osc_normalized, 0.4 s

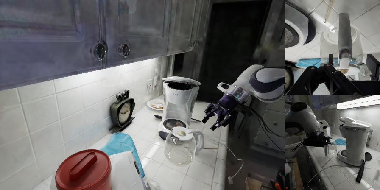R 374 -189 166, 46 42 -78, -67 74 0, 62. Camera 380 523 550, 41 -84 -36, -89 -46 4

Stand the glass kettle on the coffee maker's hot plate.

[0.152, 0.141, -0.112, 0.049, -0.051, 0.026, -0.40]
